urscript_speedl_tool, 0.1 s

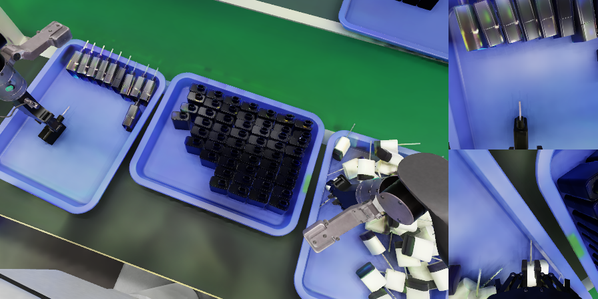R 251 728 155, -13 98 18, -57 -22 79, 10. L -404 687 323, -2 100 -3, 87 1 -49, 33. Camera 763, 0 94 35, 100 0 0

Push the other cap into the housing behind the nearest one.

speedl(in_tool([-0.001, 0.000, 0.019, 0.00, 0.00, 0.00]), a=5) # right
rq_move(219) # right
speedl(in_tool([0.003, 0.011, -0.013, -0.02, 0.01, -0.02]), a=5) # left
rq_move(136) # left
